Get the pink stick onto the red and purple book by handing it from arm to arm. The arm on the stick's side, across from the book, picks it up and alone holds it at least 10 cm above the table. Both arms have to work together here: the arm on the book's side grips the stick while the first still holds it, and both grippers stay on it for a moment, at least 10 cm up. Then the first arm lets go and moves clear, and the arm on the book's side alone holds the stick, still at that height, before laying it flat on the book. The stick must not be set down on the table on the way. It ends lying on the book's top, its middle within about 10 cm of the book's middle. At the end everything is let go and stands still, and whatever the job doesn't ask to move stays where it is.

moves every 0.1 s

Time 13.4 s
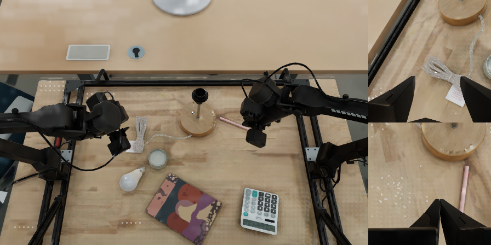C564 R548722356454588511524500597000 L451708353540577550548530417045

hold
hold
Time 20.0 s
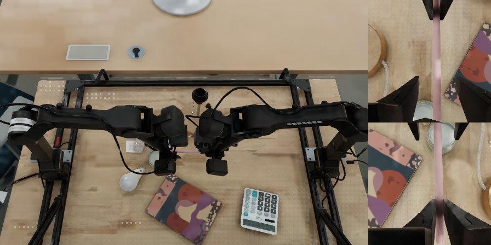C564 R513717330453588500500500600007 L495717331548588500500500400036

L500508500500500500463
L500503501500500501463
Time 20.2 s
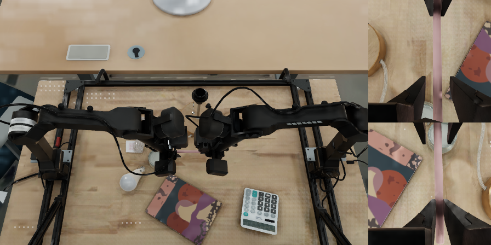C564 R513717330453588500500500600007 L495719331548588500500500400024

L500500500500500500476
L500499500500500499493
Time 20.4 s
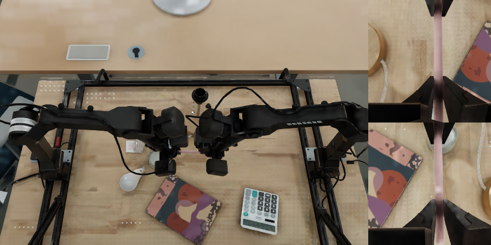C564 R513717330453588500500500600007 L495718331547588500500500400007

L500500500500500500493
L500500501500500500493
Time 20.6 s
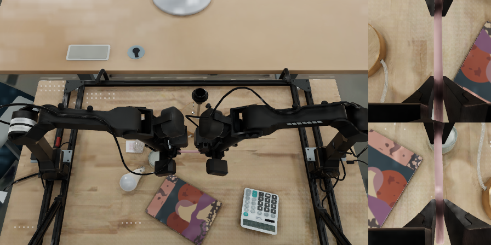C564 R513717330453588500500500600007 L495718331548588500500500400007

hold
hold
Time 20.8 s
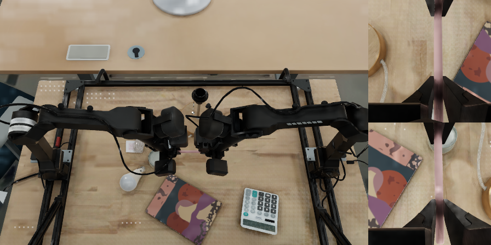C564 R513717330453588500500500600007 L495718331548588500500500400007

hold
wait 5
R500500500500500500514
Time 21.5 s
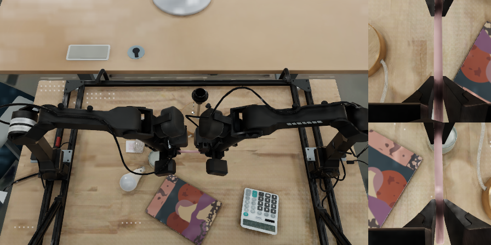C564 R513717330453588500500500600007 L494718331548588500500500400007

R500500500500500500514
R500500500500500500511
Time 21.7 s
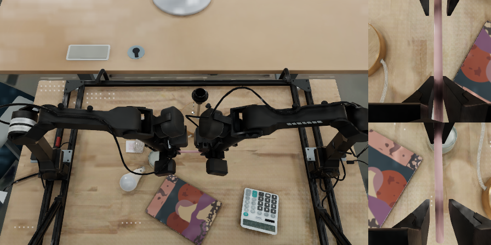C564 R513717330453588500500500600018 L494719331548588500500500400007

hold
hold
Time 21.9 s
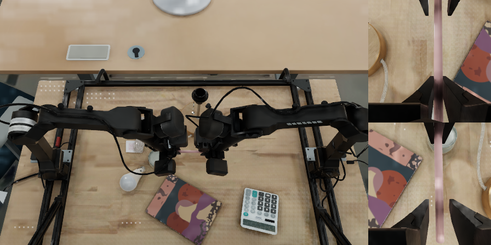C564 R513717330453588500500500600019 L494719331548588500500500400007

hold
hold
R506492500500500500526
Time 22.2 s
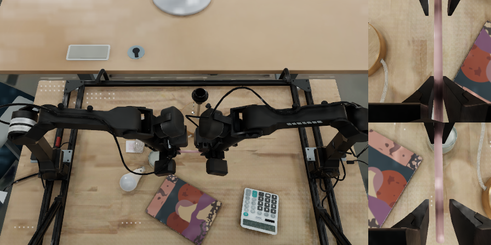C564 R513717330453588500500500600024 L494719331548588500500500400007

R512484500500499500526
R525477500500500500516
